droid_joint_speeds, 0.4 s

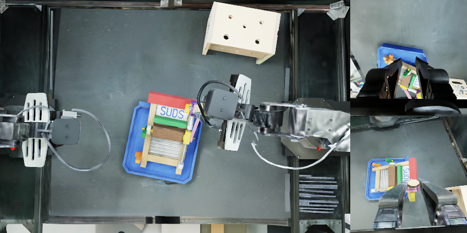R joints -2 -21 22 -11 43 14, 44 -69 293, 16 70 -70, 98 -20 2, 22. L joints -3 -37 31 1 80 -4, -6 251 248, 0 -26 -97, 100 1 0, 22. Camera -4 -1 859, 5 -2 -100, 1 -100 2

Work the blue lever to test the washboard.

[0.70, 0.25, -0.07, -1.11, 0.45, 0.77, 1.00, 0.00, 0.00, 0.00, 0.00, 0.00, 0.00, 0.62]
